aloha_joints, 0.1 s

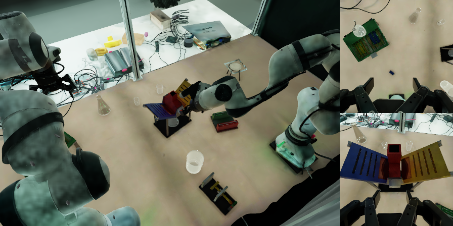R joints 69 3 -11 -127 -47 145 83, 378 -36 258, 57 9 -82, 17 -98 1, 61. L joints -1 -5 -4 -92 0 85 -1, 514 494 498, -6 0 -100, -4 -100 0, 88. Camera -189 381 1154, 52 -29 -80, -49 -87 0
[-0.015, -0.088, -0.069, -1.613, 0.001, 1.492, -0.023, 1.00, 1.200, 0.049, -0.192, -2.223, -0.816, 2.535, 1.452, 0.70]

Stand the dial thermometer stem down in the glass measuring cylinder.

[-0.015, -0.088, -0.069, -1.613, 0.001, 1.492, -0.023, 1.00, 1.192, 0.077, -0.201, -2.217, -0.833, 2.564, 1.464, 0.70]
